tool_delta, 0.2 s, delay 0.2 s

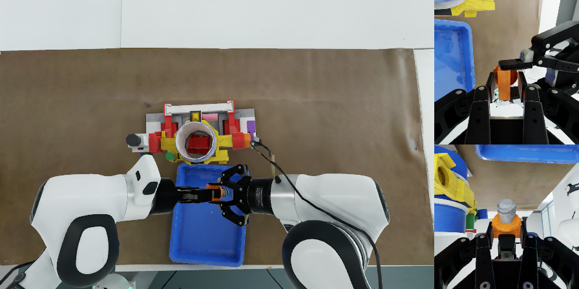R -10 591 -51, -79 61 -1, 0 -2 -100, 40. L -15 590 -52, 79 61 -2, 61 -79 1, 33. Camera 858, 0 99 12, 100 0 0

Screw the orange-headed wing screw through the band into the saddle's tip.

R499500500500500500460 L500499500500500500467
